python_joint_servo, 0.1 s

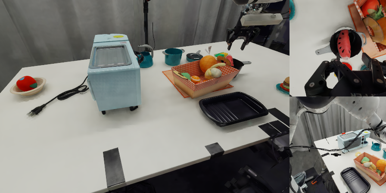R joints -8 34 -19 -99 13 140 -1, 634 -309 160, 11 -10 -99, 52 85 -3, 61. Camera 167 407 427, 72 -31 -62, -41 -91 -3
arm.servo_j([-0.148, 0.599, -0.332, -1.733, 0.224, 2.447, -0.026])
arm.gripper.move(0.061)

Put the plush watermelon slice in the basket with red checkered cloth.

arm.servo_j([-0.164, 0.737, -0.328, -1.656, 0.269, 2.493, 0.036])
arm.gripper.move(0.060)
